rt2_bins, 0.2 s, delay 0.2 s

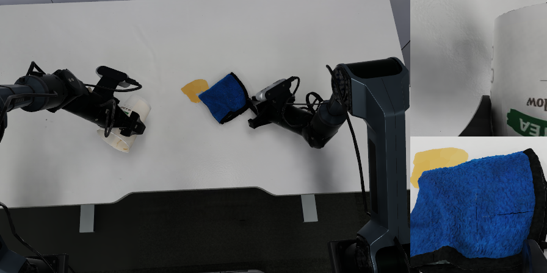R 403 -160 20, 59 55 -60, 56 -81 -19, 15. L 322 153 116, 2 -37 -93, -48 -82 31, 72. Camera 15 -14 942, 31 -2 -95, -5 -100 0

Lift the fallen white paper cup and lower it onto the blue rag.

0 118 163 128 132 125 133 218 128 128 128 128 128 128 97
